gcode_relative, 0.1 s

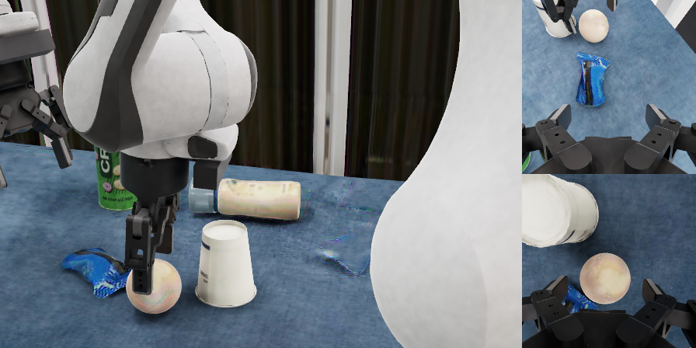R 376 145 59, 1 7 -100, -100 -8 -1, 85. L 450 324 129, -25 -40 -88, -85 52 0, 85. Camera -420 -162 550, 89 20 -41, 22 -98 0

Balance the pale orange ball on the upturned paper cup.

T1 G91 G1 X0.1 Y0.0 Z-2.7 A0.0 B0.0 C0.0 S84.7
